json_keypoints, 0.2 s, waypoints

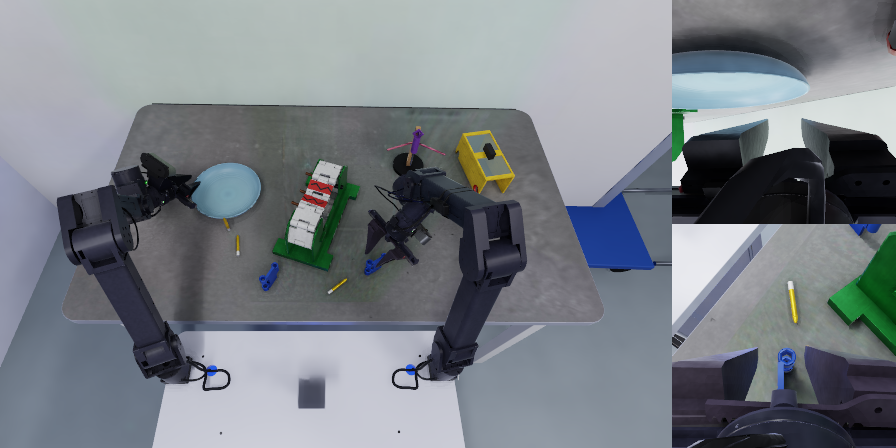R 247 -150 92, -33 52 -79, 84 54 0, 40. L 497 343 74, 74 -50 -44, 60 80 10, 28. Camera -166 -34 928, 52 -2 -85, -1 -100 2
{"right": {"points": [287.2, -212.5, 186.1, 222.1, -166.2, 91.7, 272.4, -134.2, 91.6]}, "left": {"points": [407.1, 403.1, 127.0, 510.9, 362.4, 76.5, 482.1, 323.9, 71.6]}}

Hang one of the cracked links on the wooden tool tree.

{"right": {"points": [286.8, -211.3, 186.7, 221.8, -163.1, 93.2, 272.5, -130.9, 93.8]}, "left": {"points": [407.6, 368.4, 147.2, 501.3, 306.5, 98.5, 464.8, 275.9, 91.1]}}
